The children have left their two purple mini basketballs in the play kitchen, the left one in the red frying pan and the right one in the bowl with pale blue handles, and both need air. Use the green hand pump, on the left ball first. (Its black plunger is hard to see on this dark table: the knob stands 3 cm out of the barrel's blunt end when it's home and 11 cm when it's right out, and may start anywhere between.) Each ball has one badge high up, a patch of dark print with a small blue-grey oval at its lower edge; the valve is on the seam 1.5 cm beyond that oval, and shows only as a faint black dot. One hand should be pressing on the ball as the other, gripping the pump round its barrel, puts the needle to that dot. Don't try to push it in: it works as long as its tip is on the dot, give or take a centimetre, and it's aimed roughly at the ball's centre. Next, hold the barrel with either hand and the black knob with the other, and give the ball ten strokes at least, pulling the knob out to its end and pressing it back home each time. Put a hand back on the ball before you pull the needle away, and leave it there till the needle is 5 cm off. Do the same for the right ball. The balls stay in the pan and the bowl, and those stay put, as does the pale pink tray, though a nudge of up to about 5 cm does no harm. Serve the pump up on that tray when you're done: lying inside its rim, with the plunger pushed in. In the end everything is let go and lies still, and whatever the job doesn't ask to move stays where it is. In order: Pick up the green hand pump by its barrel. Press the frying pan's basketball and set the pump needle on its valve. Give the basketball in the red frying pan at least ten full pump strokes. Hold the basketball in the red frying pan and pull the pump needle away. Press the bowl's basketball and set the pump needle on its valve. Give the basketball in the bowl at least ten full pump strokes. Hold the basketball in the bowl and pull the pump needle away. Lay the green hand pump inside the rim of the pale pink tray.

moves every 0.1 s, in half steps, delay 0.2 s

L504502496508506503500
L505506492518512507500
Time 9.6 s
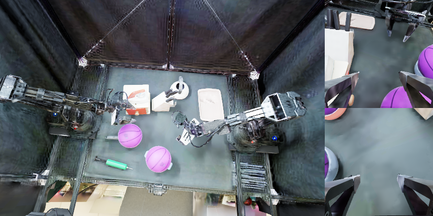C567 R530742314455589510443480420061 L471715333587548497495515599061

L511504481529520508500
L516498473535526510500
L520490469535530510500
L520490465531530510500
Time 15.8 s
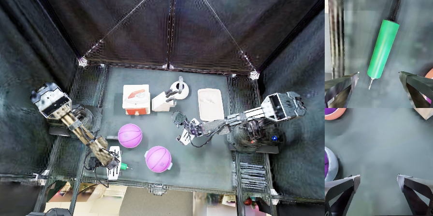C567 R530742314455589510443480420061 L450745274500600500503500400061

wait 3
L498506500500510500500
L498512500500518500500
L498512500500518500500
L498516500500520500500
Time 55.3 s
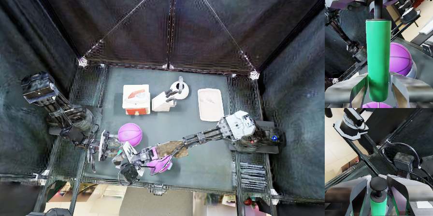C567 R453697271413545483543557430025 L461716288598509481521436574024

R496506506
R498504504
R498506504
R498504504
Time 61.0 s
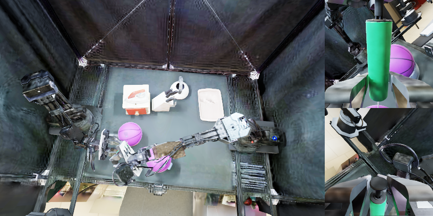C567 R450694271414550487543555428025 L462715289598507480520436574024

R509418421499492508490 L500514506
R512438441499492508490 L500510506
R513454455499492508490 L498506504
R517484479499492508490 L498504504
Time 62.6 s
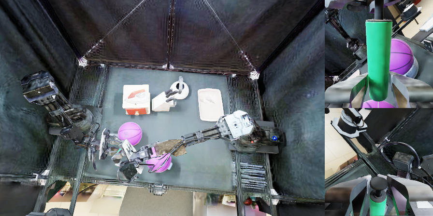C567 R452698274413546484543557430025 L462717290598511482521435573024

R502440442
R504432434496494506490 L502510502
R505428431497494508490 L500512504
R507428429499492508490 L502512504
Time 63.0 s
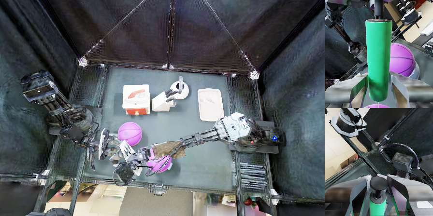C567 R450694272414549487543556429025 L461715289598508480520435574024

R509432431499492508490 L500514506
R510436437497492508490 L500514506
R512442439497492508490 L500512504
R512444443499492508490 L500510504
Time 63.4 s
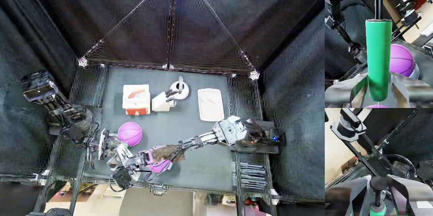C567 R450690268414549487543556429025 L461715289598508480520436574024

R512446445499492508490 L500506502
R512446445499492508490 L500504502
R513448449497492508490
R515456455497492508490
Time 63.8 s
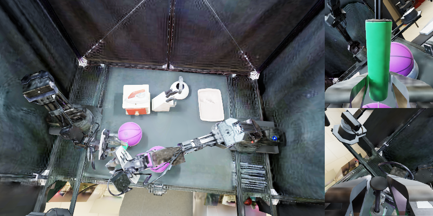C567 R449687265414549487543556429025 L461716289598509481521436574024

R515462461496492506490 L500500500
R515464461496492506490
R515464461498492506490
R515464461496494506490
R515464461496494506490
R515462461497492508490
R515462461497492508490
R514466463498494506490
R514468469498494504490
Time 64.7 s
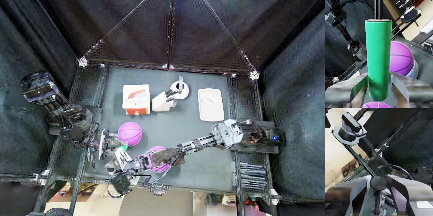C567 R449686264414549487543556429025 L461717290598510481521436574024

R512470473498496504490
R511478479
R507486485
R503492492
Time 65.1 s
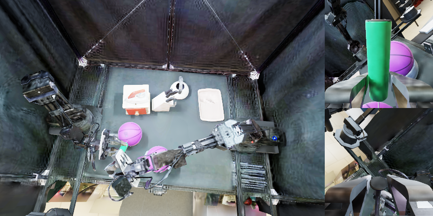C567 R450683261413547485543558431025 L461717290598510481521435574024

hold
hold
hold
R500504502
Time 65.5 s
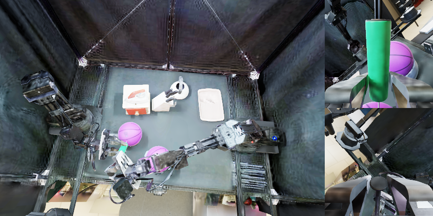C567 R451681260413546484543558431025 L461717290598510481521436574024

hold
R501516512 L500498496
R501528522 L500498494
R503548540 L500498496
R500572558 L500498496
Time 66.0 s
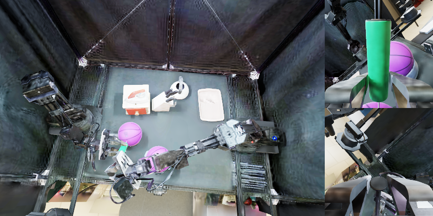C567 R452681260412545483543557430025 L462716290598510481520436574024

R497588576502504494490 L500498494
R494598587502504494490 L500496494
R495590578504504494490 L500496494
R495582571504504494490 L500496494
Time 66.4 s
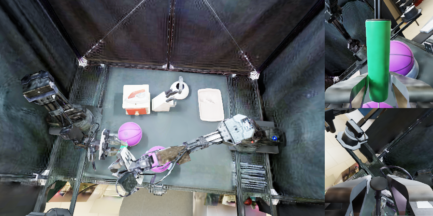C567 R453688266412543481543557430025 L462717290598510482520436574024

R496560554504504494490 L500496496
R495546542506504494490
R494528528506504494490 L500502506
R493512518506504494490 L503504514
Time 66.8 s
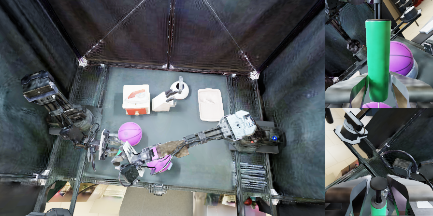C567 R453694270412543481543557430025 L461716289598510481520436574024

R492490501506504494490 L503504518
R491470483506504496490 L501508520
R488460465506502498490 L499512516
R487458459508500497490 L497512514
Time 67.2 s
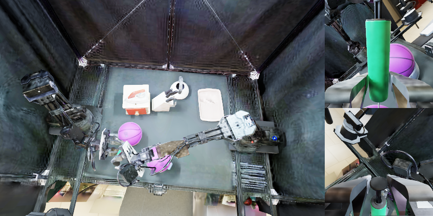C567 R453691269412545482543555428025 L462715289598508480520436575024

R488482477508500497490 L497512514
R489490485508500497490 L497514514
R487494487506502498490 L497516514
R488506495506502498490 L499512512
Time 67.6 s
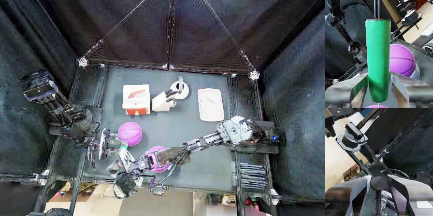C567 R453681262412545482543555429025 L462715290598508480520437575024

R490512501506500500490 L501510510
R493522509 L500508502
R495534518 L500502496
R497554540 L500502496
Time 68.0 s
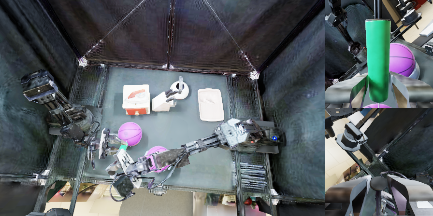C567 R452680261413546483543555428025 L462716290598508480521436574024

R500564560 L500498496
R496560558 L500494494
R495574569506504494490 L502494494
R495584580506504494490 L500494494
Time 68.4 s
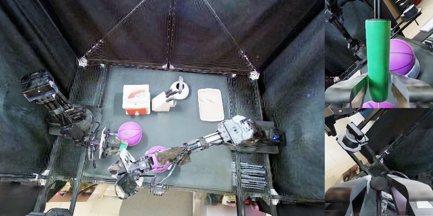C567 R453685263412543481543556430025 L462717291598510481521435573024

R493574571506504494490 L500494494
R494570565506506494490 L499494492
R494568563506506494490 L499494492
R496558556506504494490 L502494494
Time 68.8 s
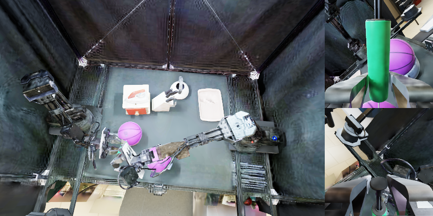C567 R453691269412543481543556429025 L462717291598510482521435573024

R495544546506504494490 L502494496
R494524528506504494490 L502496502
R493510516508504493490 L503500508
R492490497508504495490 L503500508
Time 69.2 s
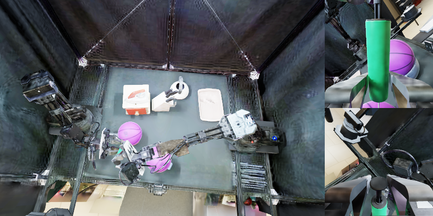C567 R453694271412543481543556429025 L462717291598510481521435573024

R489478481508502497490 L501502508
R487482483508500499490 L501506508
R487490487508500497490 L501508510
R485494491508502497490 L501508510
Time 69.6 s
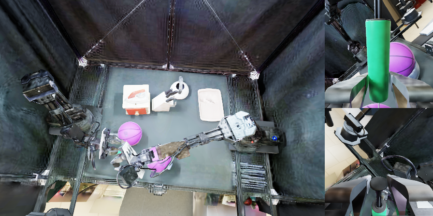C567 R453689268412545482543555428025 L462716290598508480520436574024

R485496491508502497490 L499510510
R488500495508500497490 L499510510
R486506503508502497490 L501508508
R486512505508502497490 L500506504
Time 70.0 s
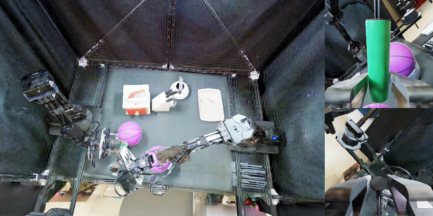C567 R453683263413545482543555428025 L462716291598508480520436574024

R486514507508502497490 L500504502
R486514505508500497490
R486510505506500500490
R488508499506500500490 L498500498
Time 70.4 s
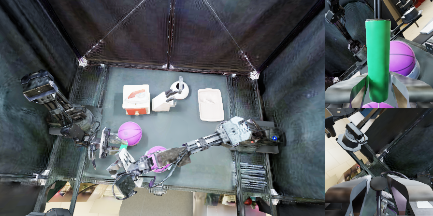C567 R453681262413546483543555428025 L462716291598509481521436574024

R490506499508500501490
R490506501508498501490
R492508499506498502490
R492506501506498502490
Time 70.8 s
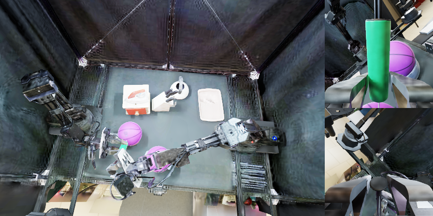C567 R452681262413547483543554428025 L462716291598509481521436574024

R492506501506498502490
R492508501506498502490
R494506502506498502490
R496504502506498502490
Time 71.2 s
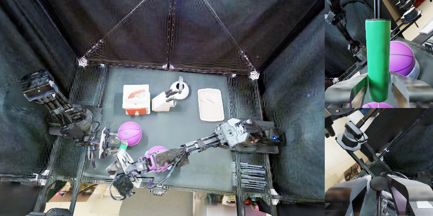C567 R452681261413547484543554428025 L462716291598509480521436574024

R498504502
R498504502
R498502504
R498502504
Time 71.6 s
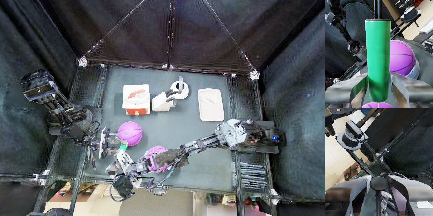C567 R452681261413547483543556429025 L462716291598509480521435573024

R498502504
hold
hold
hold
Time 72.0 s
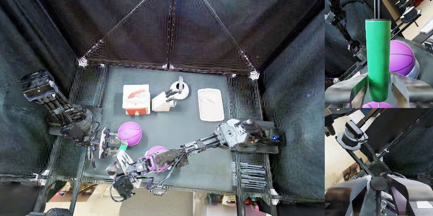C567 R451681261413547484543556430025 L462717291598509480521435573024

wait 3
R499512512 L500498496
R499524522 L499496492
R503546542 L499496492
R506562560 L501492492
R506558556498504494490 L501492492
R504562562498506494490 L501492492
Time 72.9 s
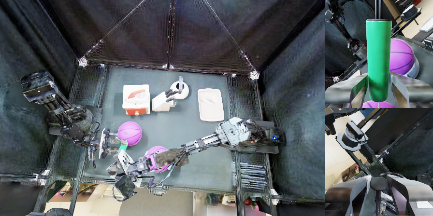C567 R452684262412544482543558431025 L461717291598511481521435573024

R505568568498506494490 L501492492
R505568568499506492490 L501490490
R504564566497506492490 L501490492
R505548548497506492490 L499490492
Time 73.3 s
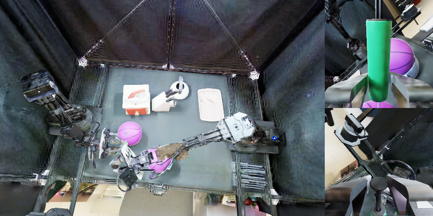C567 R452693269412543481543558431025 L461717291598511481521435573024

R505536538499506492490 L500494496
R501512520500506494490 L502496502
R500496506500506494490 L503500510
R499476488500504494490 L503500510
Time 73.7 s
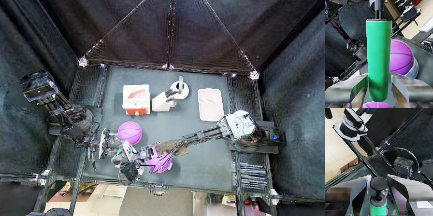C567 R452696272412544482543558431025 L461717290598510481521435573024

R496456470 L501502510
R496466474 L499506510
R498464468 L499510510
R495458462 L499510510
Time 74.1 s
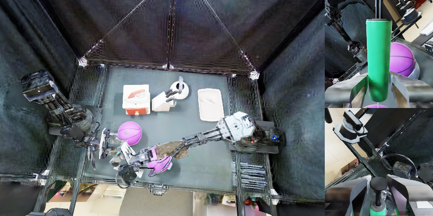C567 R452689268412545482543557430025 L462716290598508480520436574024

R498470472 L499510510
R499478478 L499508508
R497478480 L498508506
R497490486 L498508504
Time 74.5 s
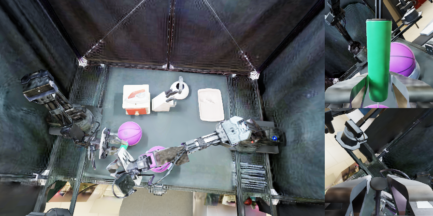C567 R451682262412545483543558431025 L462716291598508480520436574024

L498506504
R504512506 L498504498
R505526516 L497500492
R508544536 L497498492
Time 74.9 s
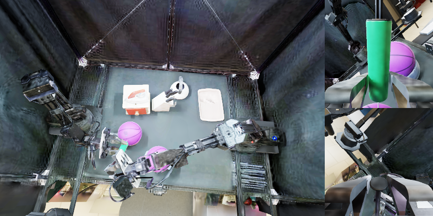C567 R451681261413546484543558431025 L462716291598509480521436574024

R510560555 L499494492
R506554554496506494490 L499492488
R504562560495506492490 L499492486
R507572568497506492490 L499490488
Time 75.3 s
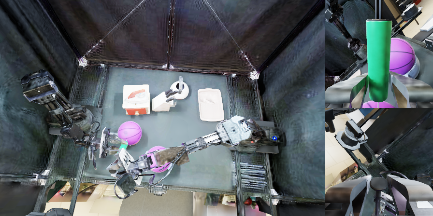C567 R452686264412543482543559432025 L462717292598511482521435573024

R506562560495506492490 L501490488
R506556554497506492490 L501490488
R505552552497506492490 L501490490
R505544544497506492490 L502494494
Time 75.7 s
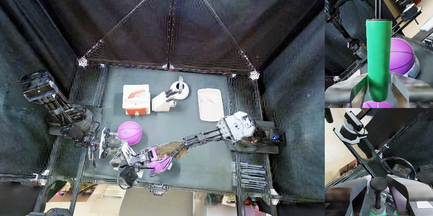C567 R452693270412543481543559432025 L461717291598511482521435573024

R504532534497506492490 L500496496
R503514516497506492490 L500500504
R502500504497506492490 L503502510
R499474486497506492490 L503502510
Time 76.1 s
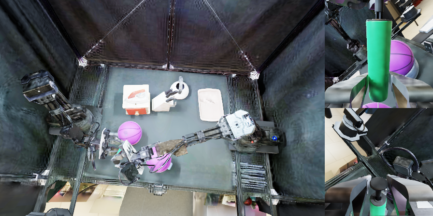C567 R452696272412544482543558431025 L461717290598510481521435573024

R498458468500504494490 L501506510
R498466472 L499508510
R498466468 L499510512
R496460464 L499512510
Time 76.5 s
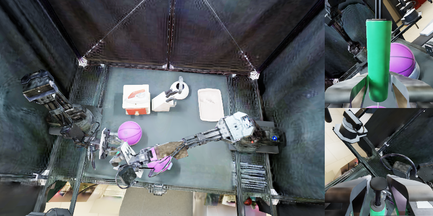C567 R452690269412545483543558431025 L462715290598508480520436574024

R498472474 L499512510
R498478476 L499510510
R499478480 L499508508
R499488486 L498508506
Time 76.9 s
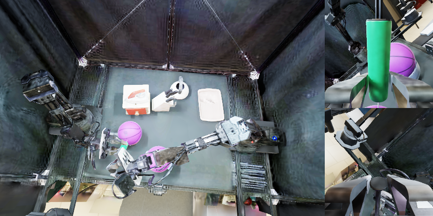C567 R451682262412545483543558431025 L462716291598508480520436574024

R500498496 L498504502
R504510504 L498502498
R505522514 L497500492
R508540534 L499498492
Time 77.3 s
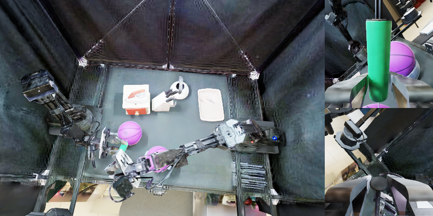C567 R451681261413546484543558431025 L462716291598509480521436574024

R509552549496502496490 L499492490
R505550550496504494490 L501490490
R505554552495506492490 L501490488
R505552550495506492490 L501490488
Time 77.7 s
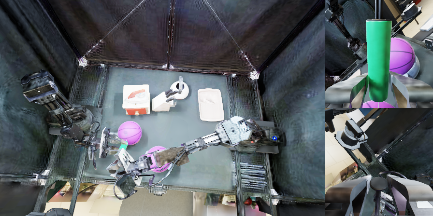C567 R451686264412544482543560432025 L461718292598511482521435573024

R505550550495506492490 L501488488
R505546546495506492490 L501490488
R505540538495506492490 L501490492
R504536536497506492490 L502492494
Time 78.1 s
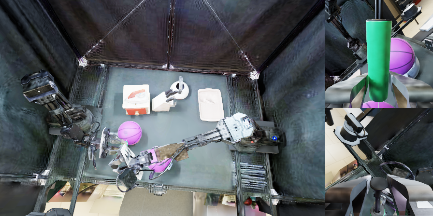C567 R452691268412544482543559432025 L462717291598511482521435573024

R504534534497506492490 L500494496
R504534536497506492490 L500496500
R504532536497506492490
R504534536497504492490
